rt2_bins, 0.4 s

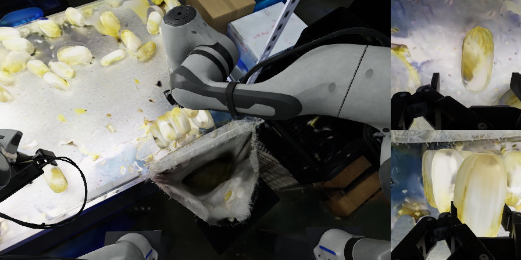R 503 165 206, 1 0 -100, -43 90 0, 53. L 275 665 127, 0 0 -100, -63 77 0, 88. Camera 132 140 830, 38 -1 -92, -2 -100 0

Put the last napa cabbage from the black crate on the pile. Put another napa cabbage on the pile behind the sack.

0 128 128 128 128 128 128 217 124 136 127 128 128 128 0
